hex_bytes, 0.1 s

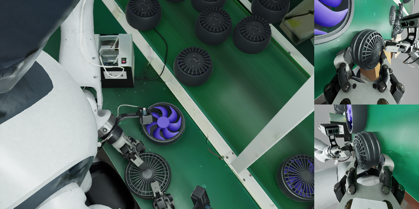R 3 964 154, -25 50 83, 31 85 -42, 63. L -44 960 239, 65 61 -46, 25 -74 -62, 75. Camera 1025, 0 92 40, 100 0 0

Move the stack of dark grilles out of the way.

7B27B586B8027EE7F68177DE7AB782800800800672
